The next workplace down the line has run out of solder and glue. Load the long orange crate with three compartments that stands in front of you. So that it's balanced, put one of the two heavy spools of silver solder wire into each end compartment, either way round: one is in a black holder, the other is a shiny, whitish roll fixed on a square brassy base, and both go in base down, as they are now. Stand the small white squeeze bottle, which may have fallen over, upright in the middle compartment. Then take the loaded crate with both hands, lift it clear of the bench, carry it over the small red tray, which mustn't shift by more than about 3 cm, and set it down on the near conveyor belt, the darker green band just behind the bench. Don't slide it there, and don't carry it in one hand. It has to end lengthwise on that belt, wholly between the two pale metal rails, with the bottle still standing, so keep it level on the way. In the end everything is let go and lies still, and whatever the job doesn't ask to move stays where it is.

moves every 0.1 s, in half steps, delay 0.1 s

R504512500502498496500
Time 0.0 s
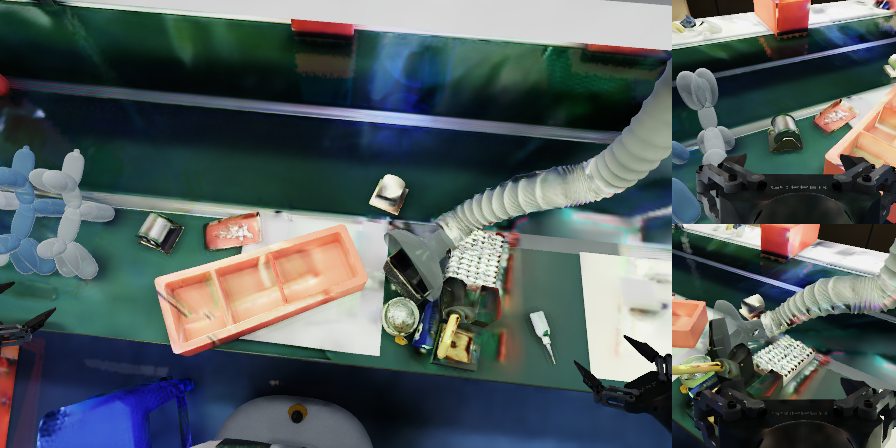C568 R616708275468558575591497542103e584680152 L360712300540560570588498452102e348675160

R508524499505498492500
R516540499514494469491
R518548497522490448491e459516463
R514556499524482428486e448520456
R514568495521480414491
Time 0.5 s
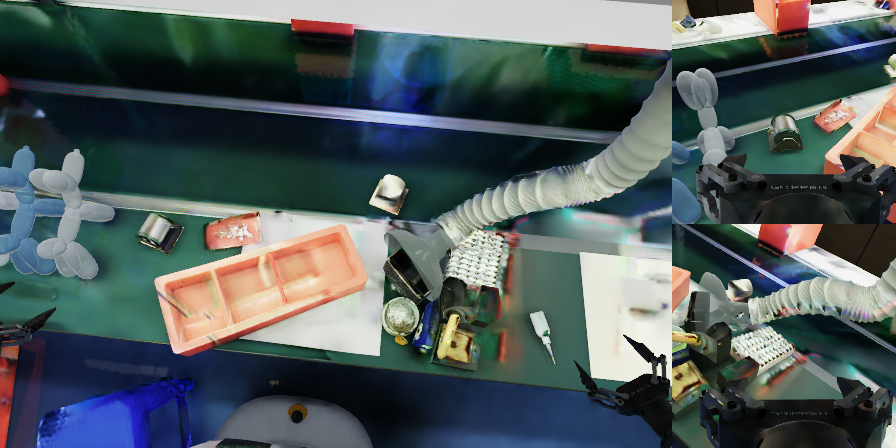C568 R622716276481557580582464545095e579683148 L360712300540560570588498452102e348675160

R508566499513472413488
R504562502505468413491
R506558505499462414488
R504560504493458416492
R504556506490450421489
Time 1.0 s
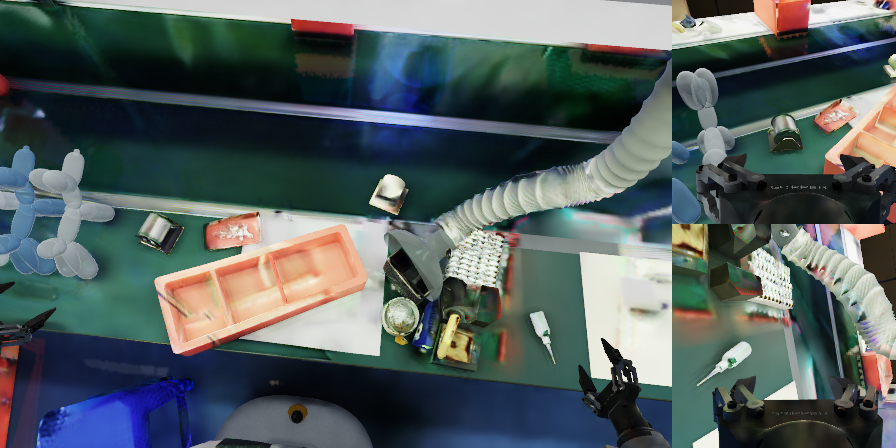C568 R627732276505557582514419556078e570688142 L360712300540560570588498452102e348675160

R503556508488444425492
R509554507486440429490e533472511
R509554507486436431493e553436512
R504560502485430433491
R504562500485428435493
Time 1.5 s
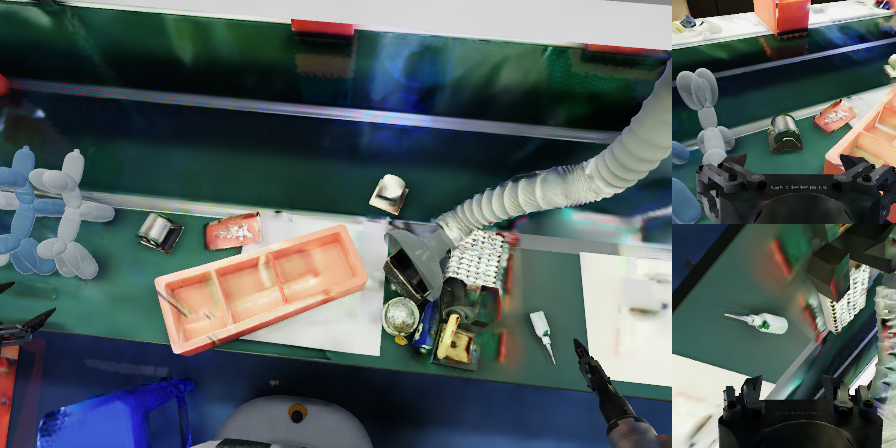C568 R629744279503562578433443548064e576685146 L360712300540560570588498452102e348675160

R506558502489426437495e576402544
R504556502489424441500e575404556
R504560496490432449500
R504550502495442458500
R504542504496464476500
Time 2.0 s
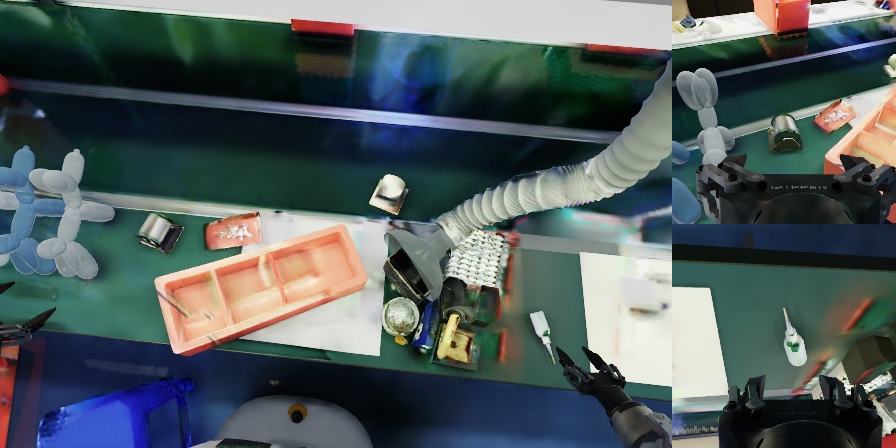C568 R629756281490569572401493493059e590668156 L360712300540560570588498452102e348675160

R502534506499480488500
R502520502500492494500
R502508498
hold
hold
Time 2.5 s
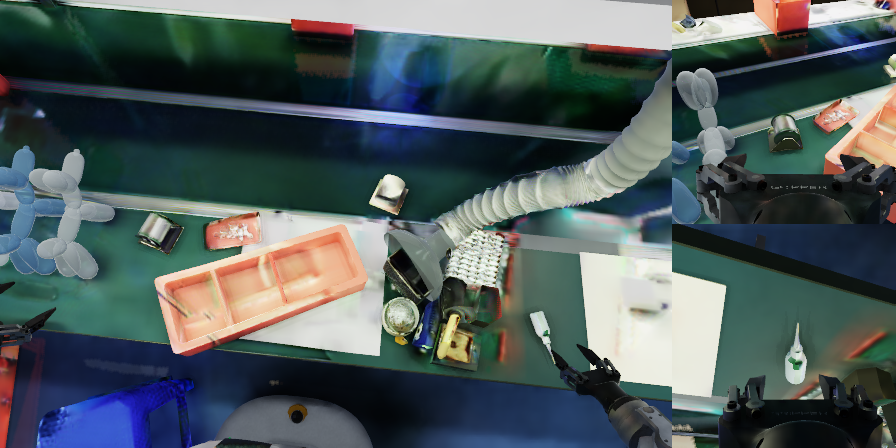C568 R629761281486570570402501479059e595666163 L360712300540560570588498452102e348675160

hold
R495508510
R490518521
R479538542500496502500
R474554556
R480554550
R485546537
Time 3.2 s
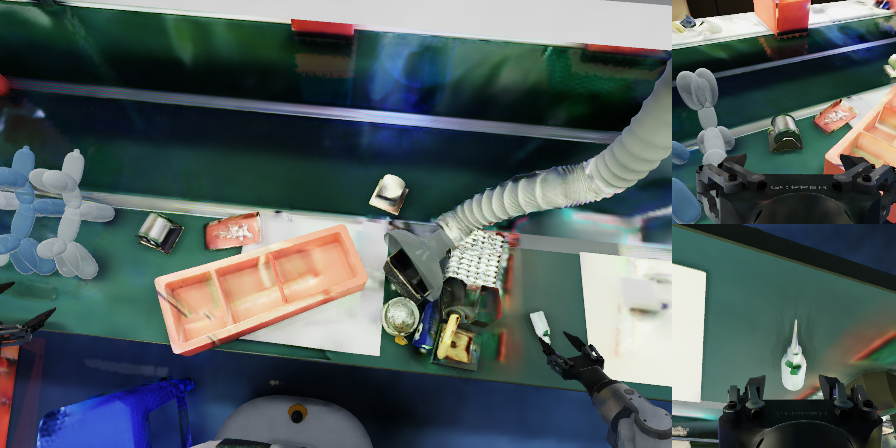C568 R625769291485570570402501479059e599665172 L360712300540560570588498452102e348675160

R494532525
R495522516
R501512508498500498465
R500508504498500498465
R500502502500500500474
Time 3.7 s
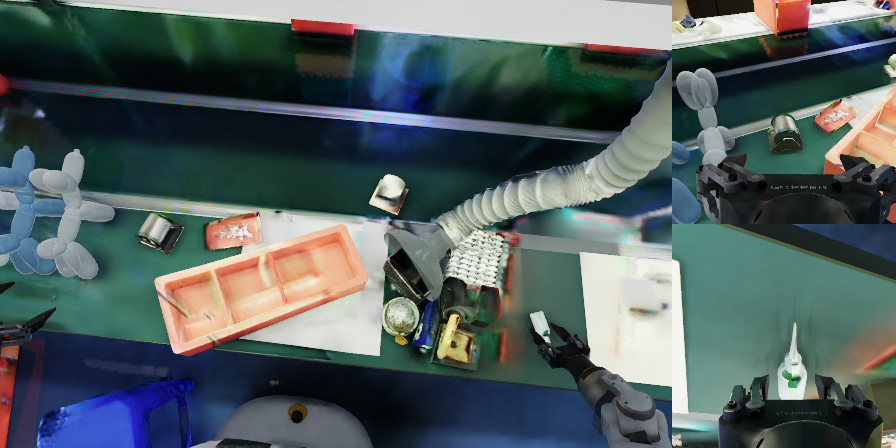C568 R624775296485571569402501478041e603663182 L360712300540560570588498452102e348675160

R500500500500500500492
R500500500500500500494
R500500500500500500494e503494508
R498488500500500500494
R498476500500498500504
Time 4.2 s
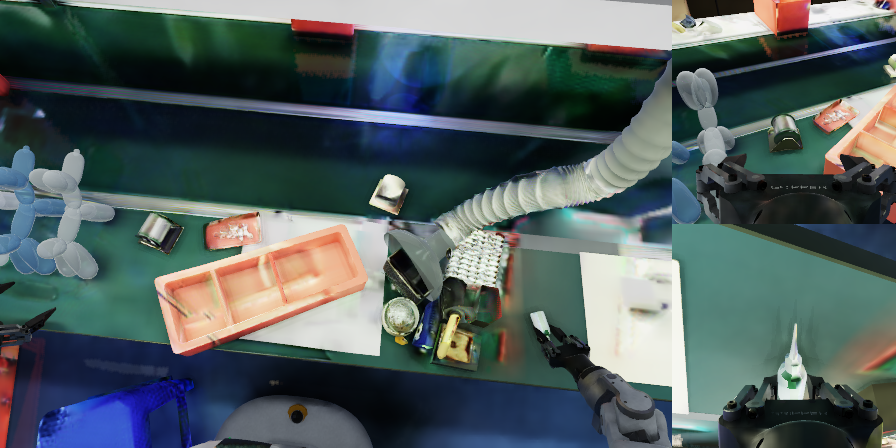C568 R624775296486571569402501478031e603663181 L360712300540560570588498452102e348675160

R486448501
R478432500500502500500e470524428
R454402502498512500500
R436386503494518500500
R414378505490524499500
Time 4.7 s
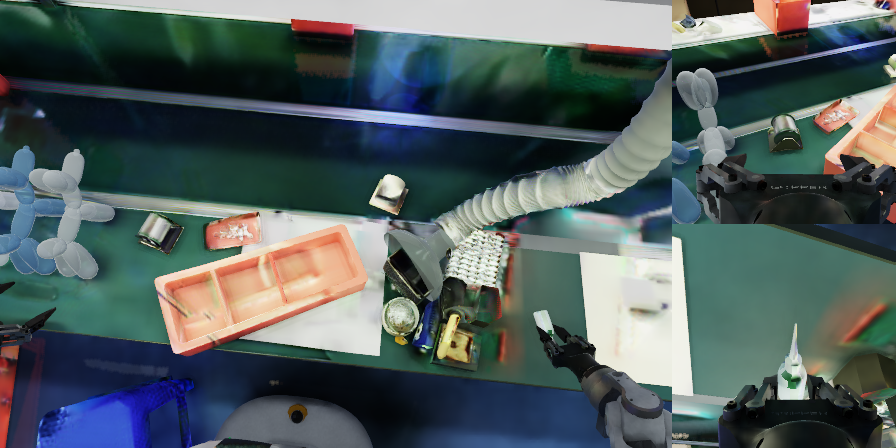C568 R619760294490574566401501484031e598666168 L360712300540560570588498452102e348675160

R408382501484532497500
R394394503476538500500e508452505
R390400507474542502500e543380559
R379428496462548505500e560396601
R357440489455554510500e566452645
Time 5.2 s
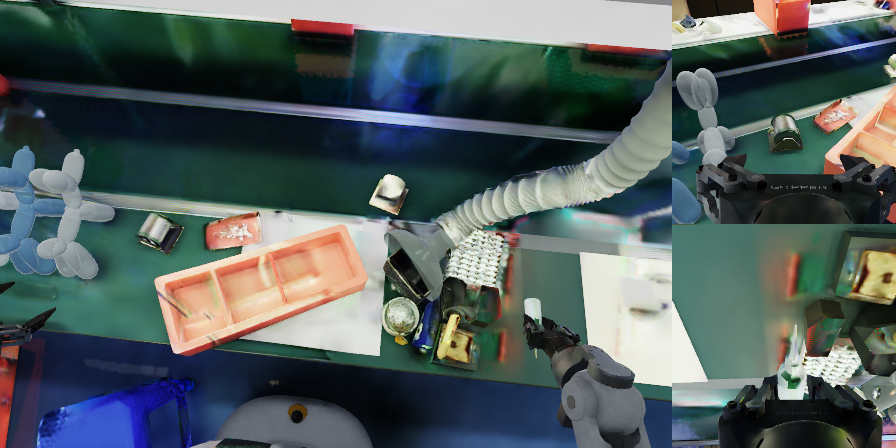C568 R603736295509583555401500517031e596662165 L360712300540560570588498452102e348675160

R330446488449560514500e570490691
R310450481443566521500e565504732
R291460473438570527500e551480757
R280466463434570531500e525422763
R292466463438564531500e497390739
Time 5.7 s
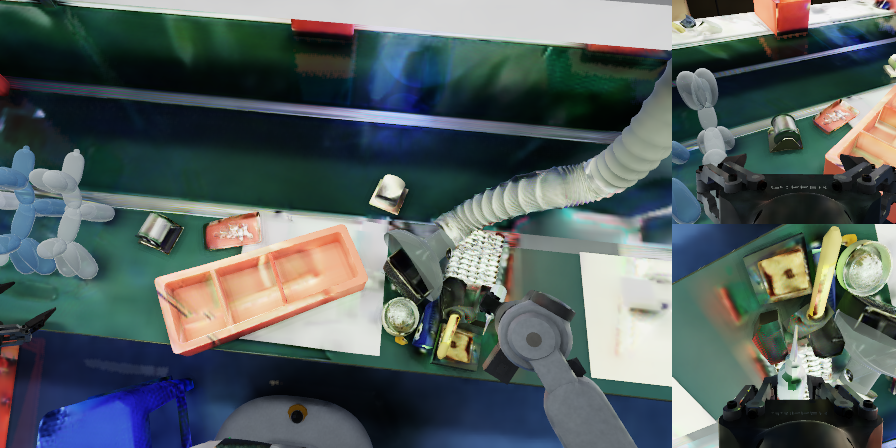C568 R576728299513594530417493556031e605656194 L360712300540560570588498452102e348675160

R336460477450560524500e473378691
R372472510470548523500
R381492520478542528500
R375502518480538530500
R371504518484536531500e471476565
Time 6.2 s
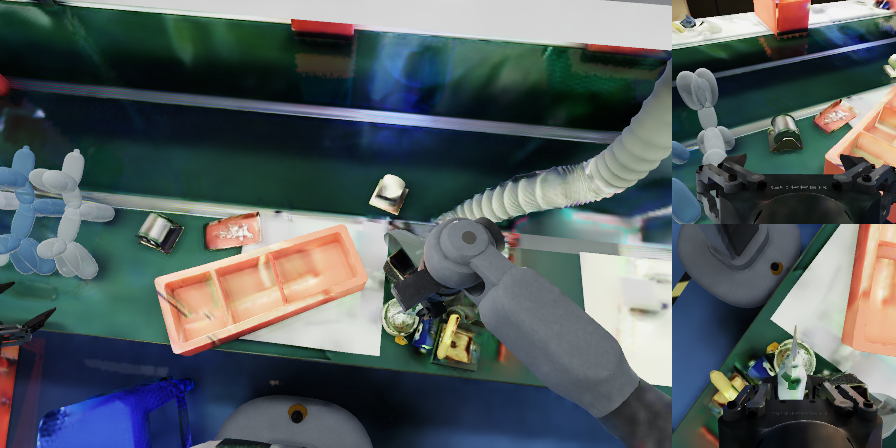C568 R536723296490599495453500588031e601639232 L360712300540560570588498452102e348675160

R371508518487534533500e474484554
R377510518486532531500
R373516518489530535500
R369520519491528537500
R371526518493528537500
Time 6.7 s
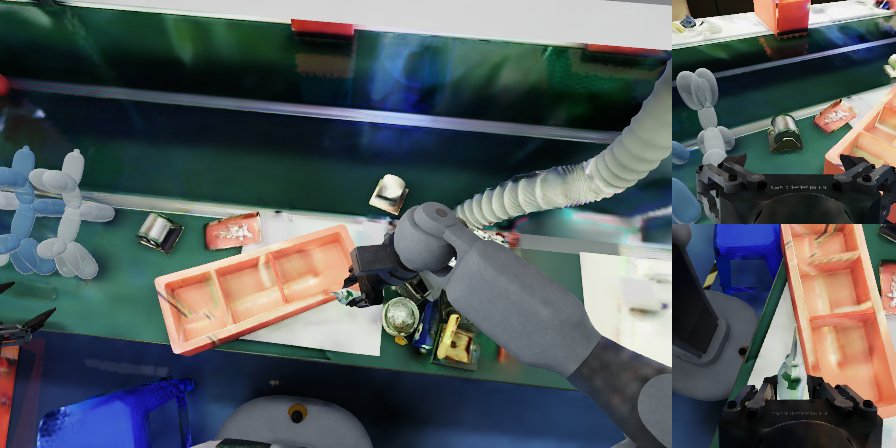C568 R502725302458590493481499598031e596640245 L360712300540560570588498452102e348675160

R371530518493526537500
R371536516495524535500e479548544
R371540516497522532500e472546552
R375548516498516524500
R375554516498512520500
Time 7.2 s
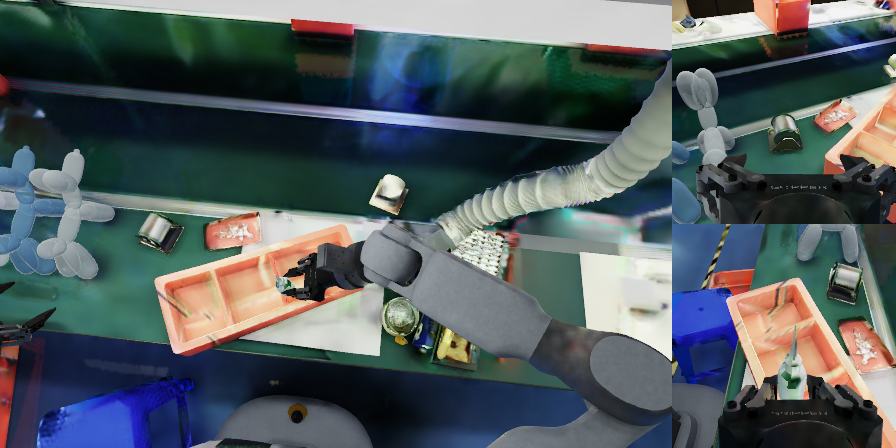C568 R470732310432573505505498600031e591651256 L360712300540560570588498452102e348675160

R389548519497506514500
R407544518497504508500e434514572
R437530517e444488555
R464526507
R484512505
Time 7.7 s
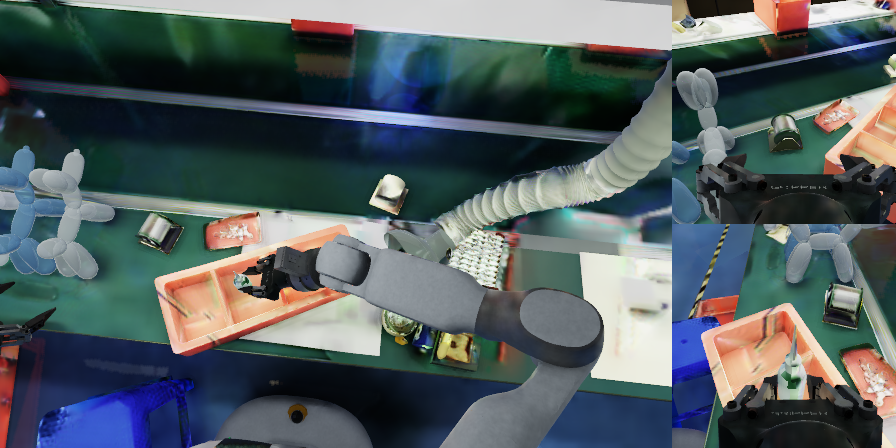C568 R448742314426567508510499599031e579657271 L360712300540560570588498452102e348675160

R492506499
R496504496
R496502496
R498502496
R498502496
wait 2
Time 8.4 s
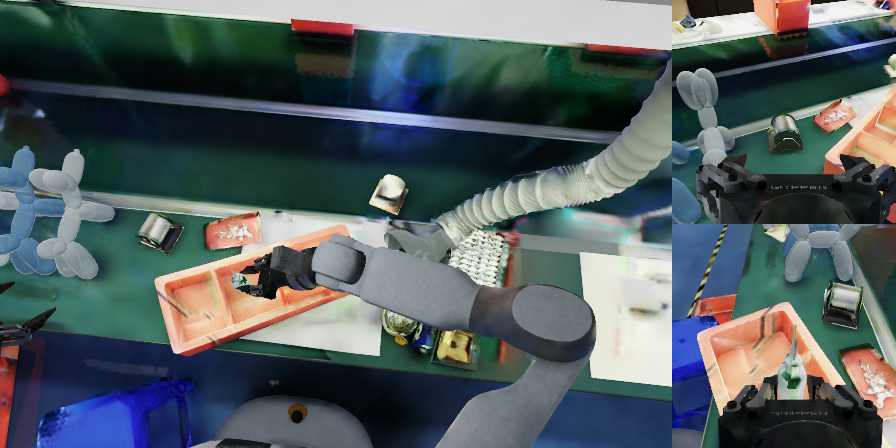C568 R447743315426567508510500599031e577658273 L360712300540560570588498452102e348675160

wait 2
R502514502
R504526506
R506548504
R504562502e477498518
R504572498e472496522
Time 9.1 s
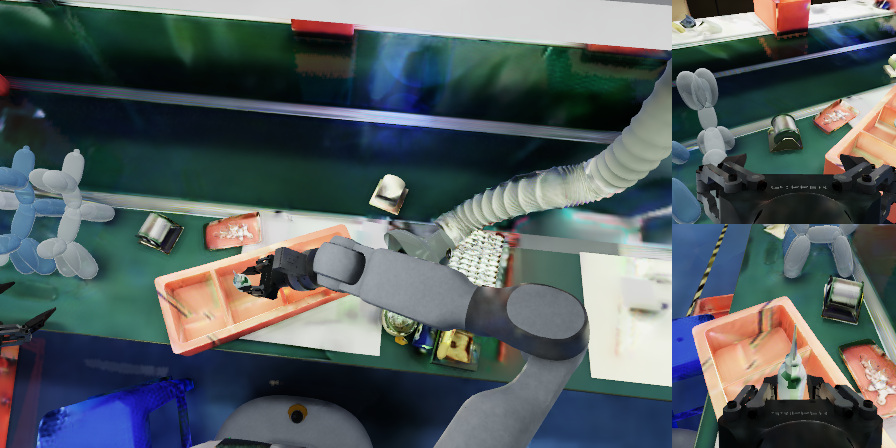C568 R447749315426567508510500599031e576660274 L360712300540560570588498452102e348675160

R506572500
R506558502
R504546500e477498516
R502530502e475484518
R504524502
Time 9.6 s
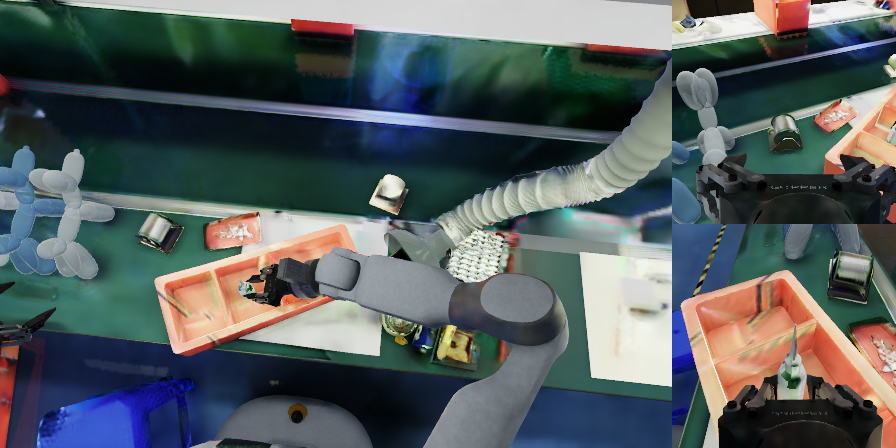C568 R447763315426567507510501599031e570661278 L360712300540560570588498452102e348675160

R504514504502500498526
R502508502500500500526e485482511
R502504500500500500520e485480509
R506504502502500498506
R504502502
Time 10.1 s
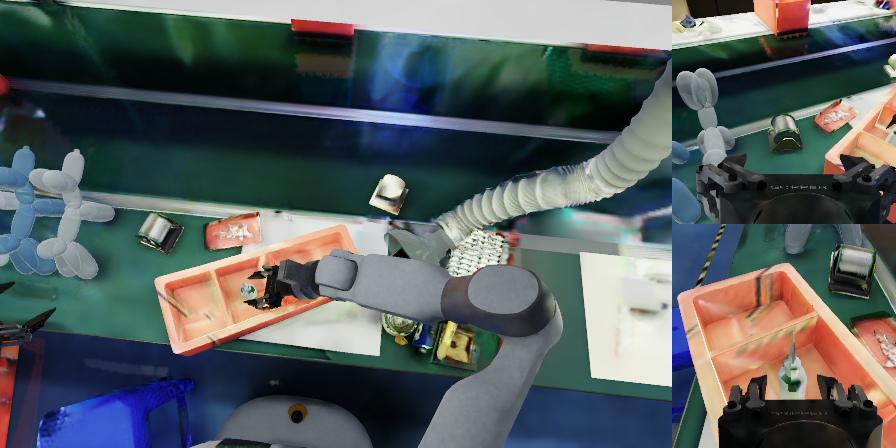C568 R447765315426567507510500599055e567658280 L360712300540560570588498452102e348675160

hold
hold
hold
R506490500
R512478499
R528452500
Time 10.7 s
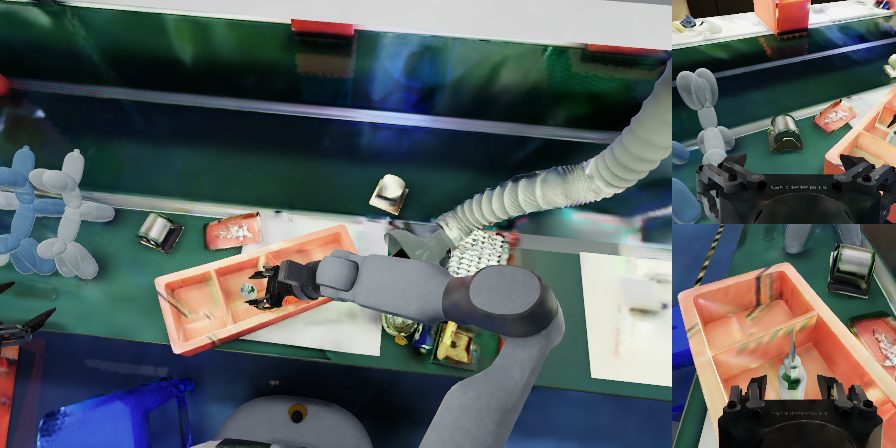C568 R448764315426567508510500599055e568656279 L360712300540560570588498452102e348675160

R540434497e532440473
R564428517500506498500e547436458
R585432531500514498500
R597458554500538496500
R593480563500556494500
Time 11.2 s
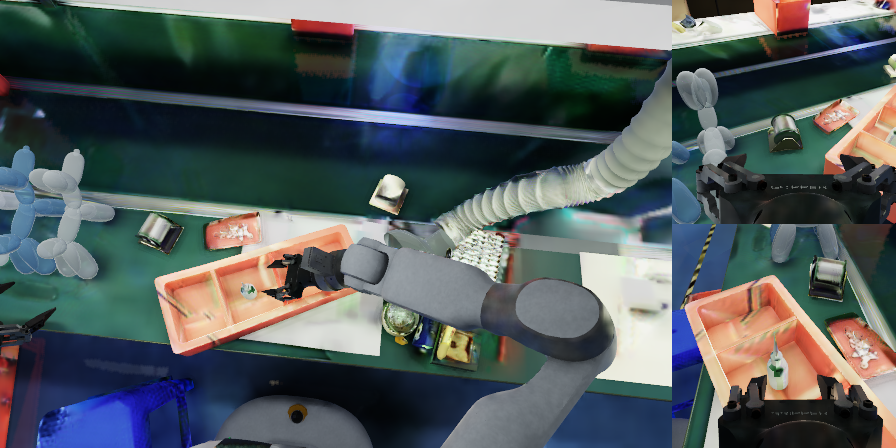C568 R463750320428568514519500598055e578646270 L360712300540560570588498452102e348675160

R587496555497564492506
R581498554495566492506
R576498552496566494510
R575498554496566494507
R575504554494566496510
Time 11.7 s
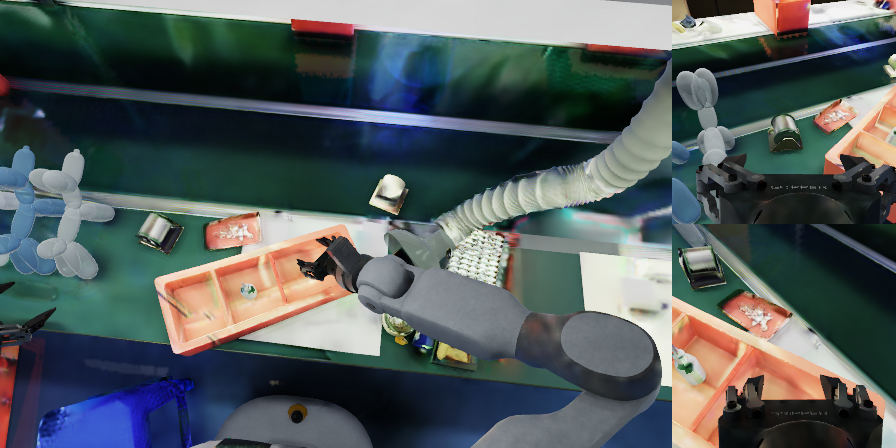C568 R484748334449573547567499574062e588646260 L360712300540560570588498452102e348675160

R573504556494566496507e495528510
R573506558492568497510e484526523
R569504561492568499507
R571504564494566500510
R575506564494568500507
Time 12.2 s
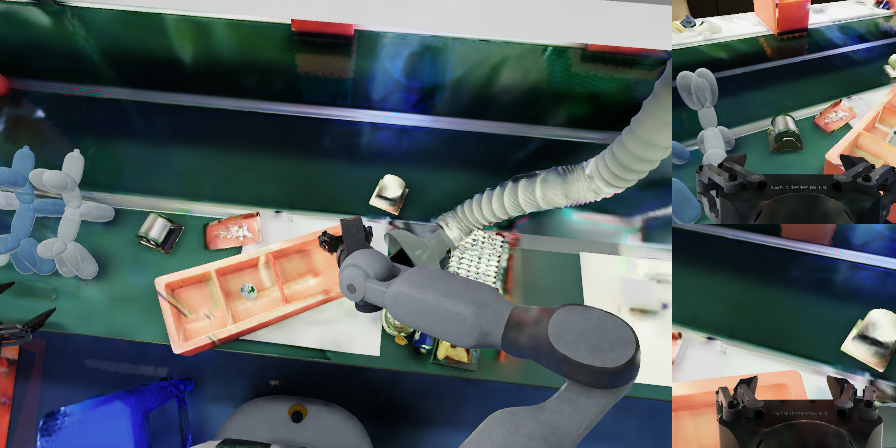C568 R506750350491578561599500514077e584651265 L360712300540560570588498452102e348675160

R580508568492566501509
R578508572492564501506e450502548
R578506570496548500507e461494535
R571504564500530500505
R556502546500516500500
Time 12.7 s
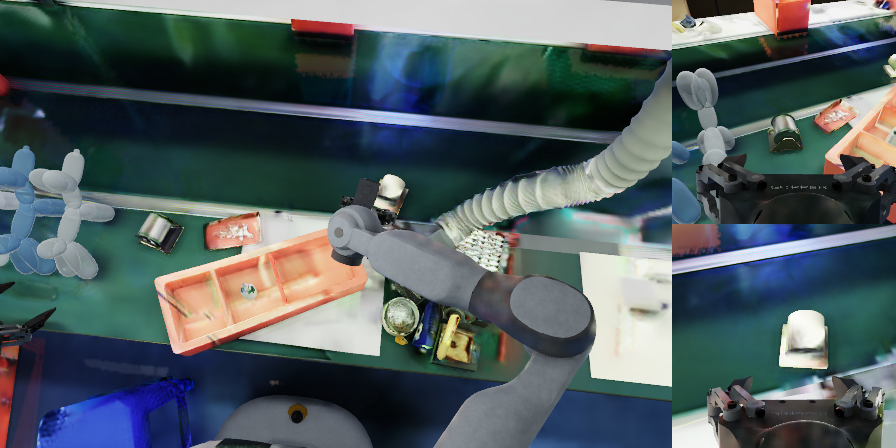C568 R525752365520582553593500464088e575654274 L360712300540560570588498452102e348675160

R534504527500506500500
R511502513
R504502504e494492504
Re494492504
hold
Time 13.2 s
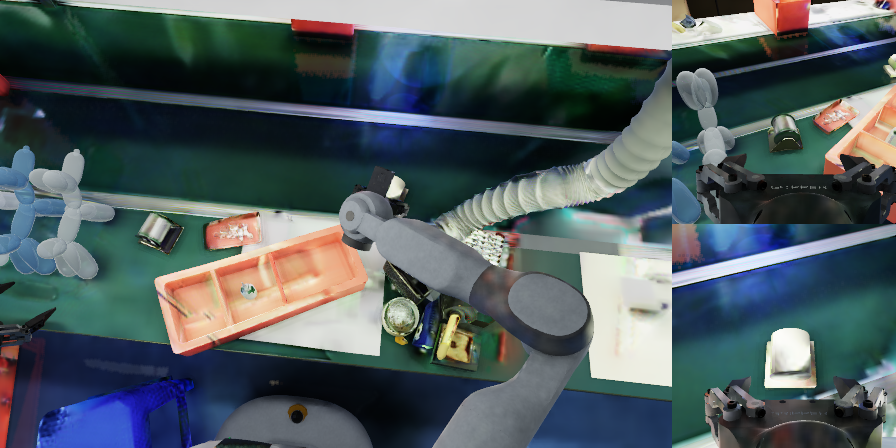C568 R531753370522582552592501460089e574653275 L360712300540560570588498452102e348675160

hold
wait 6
R502508506
R505518512
R514540525
R519558535
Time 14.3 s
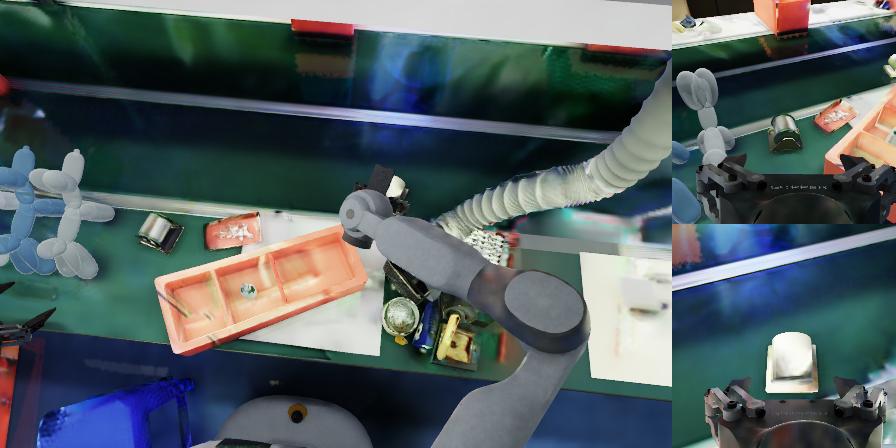C568 R531755373522582553592501460089e573654276 L360712300540560570588498452102e348675160

R525568538e466524525
R525570538e462524527
R523556532
R518544521
R511528513
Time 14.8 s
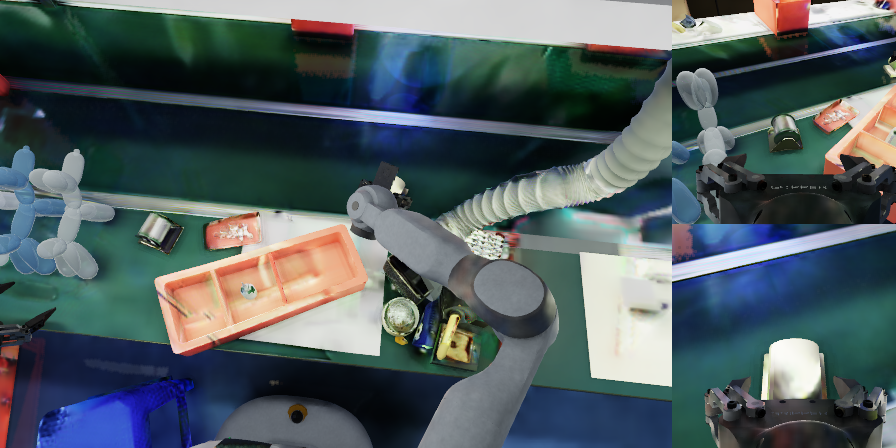C568 R535768381522582553592501460089e567659280 L360712300540560570588498452102e348675160

R509522509e483502511
R504514506498500498460e485494509
R504506504500500498460
R502500502500500500465
R500502500500500500484
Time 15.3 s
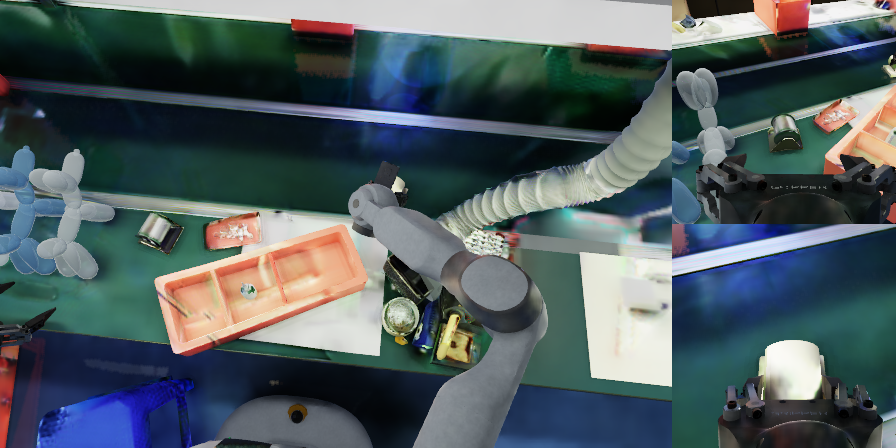C568 R537772384523582552591500460062e563660282 L360712300540560570588498452102e348675160

R498502500500500500485
R498502500500500500485
R498490498500500500485
R498478498
R491452489
R489428487502498500490
R470406470504486502490
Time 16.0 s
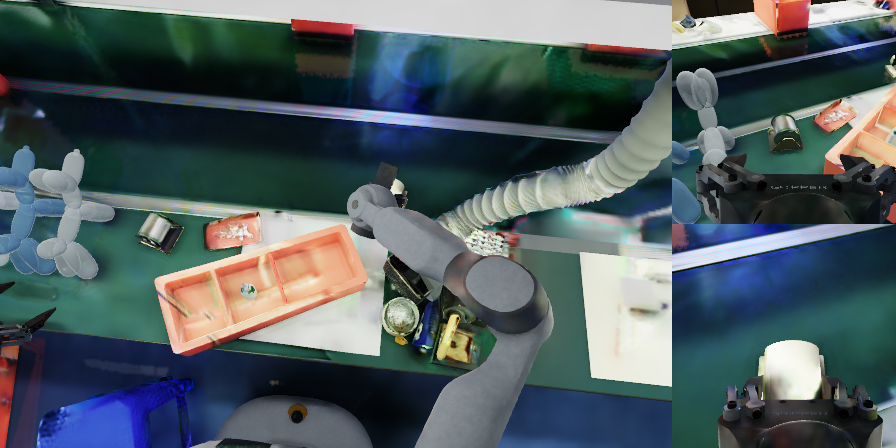C568 R536769380523583551592499460061e566657281 L360712300540560570588498452102e348675160

R452396450504474502490
R440402427502464500490
R435412419502458500490
R431424411502456500490
R429428409504456500490
